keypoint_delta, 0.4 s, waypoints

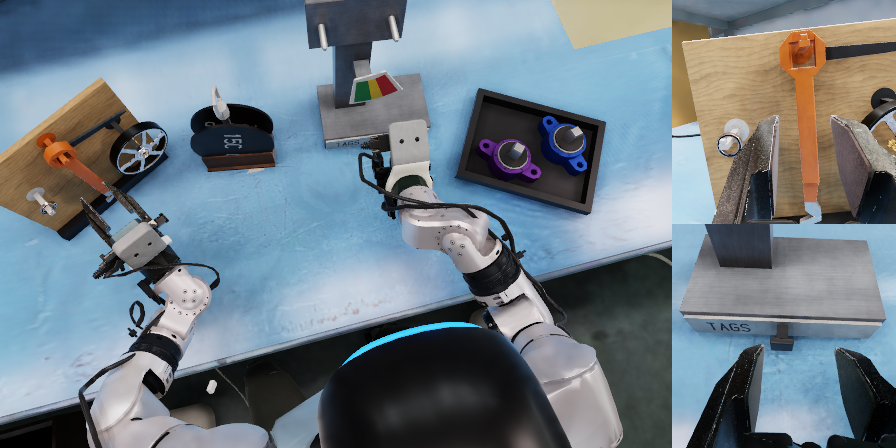R 86 653 304, -13 58 81, 99 -1 16, 41. L -311 580 205, -65 -31 70, 70 10 70, 28. Camera 720, 0 96 28, 100 0 0

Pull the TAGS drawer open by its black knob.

R488513497499498502509498502 L499501501504500502497499496
